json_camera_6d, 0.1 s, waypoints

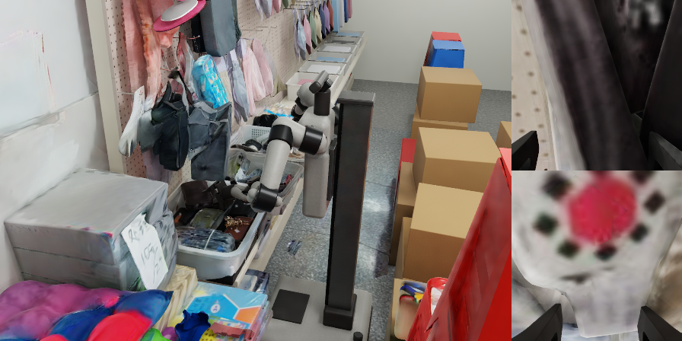R 181 -154 2714, -8 62 78, -97 -24 9, 41. L -198 114 2018, -84 24 48, 39 88 26, 61. Camera 1750, 0 -90 -43
{"right": {"position": [0.181, -0.154, 2.714], "rotation": [-0.249, 0.746, -0.618, -0.965, -0.244, 0.095], "gripper": 0.041}, "left": {"position": [-0.198, 0.114, 2.018], "rotation": [0.364, -0.406, 0.838, 0.394, 0.883, 0.257], "gripper": 0.061}}

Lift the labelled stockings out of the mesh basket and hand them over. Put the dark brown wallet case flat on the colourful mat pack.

{"right": {"position": [0.181, -0.139, 2.711], "rotation": [-0.240, 0.737, -0.632, -0.969, -0.224, 0.108], "gripper": 0.041}, "left": {"position": [-0.198, 0.114, 2.018], "rotation": [0.372, -0.406, 0.835, 0.399, 0.882, 0.251], "gripper": 0.062}}
